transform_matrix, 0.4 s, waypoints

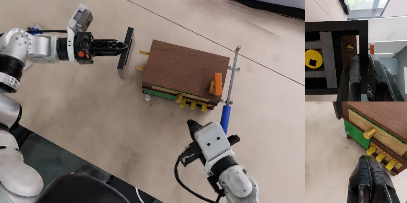R 265 -51 113, 42 76 -49, 87 -49 0, 0. L 334 157 126, 52 -85 -2, -2 -4 100, 10. Camera 146 -27 832, 17 10 -98, 50 -87 0
right matrix: 0.239 0.874 0.424 0.265 0.433 -0.487 0.759 -0.051 0.869 0.002 -0.495 0.113; gripper: 0.000
left matrix: 0.854 -0.017 0.521 0.334 0.520 -0.038 -0.853 0.157 0.035 0.999 -0.024 0.126; gripper: 0.010

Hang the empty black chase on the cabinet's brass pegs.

right matrix: 0.239 0.873 0.424 0.265 0.433 -0.487 0.759 -0.051 0.869 0.002 -0.494 0.113
left matrix: 0.863 0.007 0.505 0.328 0.505 0.008 -0.863 0.147 -0.010 1.000 0.003 0.121; gripper: 0.000
